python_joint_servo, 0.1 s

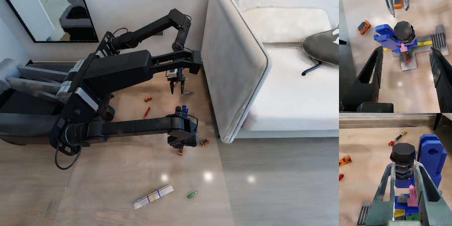R joints 16 98 -56 -42 73 -72, 313 -75 207, 0 100 -1, 100 0 0, 21. L joints -61 79 -53 -16 14 92, 302 27 286, 5 -71 -70, -95 17 -25, 50. Camera 287 -663 980, -2 61 -79, 100 5 1
right.servo_j([0.273, 1.702, -0.979, -0.738, 1.282, -1.260])
right.gripper.move(0.021)
left.servo_j([-1.061, 1.372, -0.931, -0.278, 0.251, 1.603])
left.gripper.move(0.050)

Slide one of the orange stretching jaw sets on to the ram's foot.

right.servo_j([0.261, 1.699, -0.971, -0.750, 1.293, -1.253])
right.gripper.move(0.020)
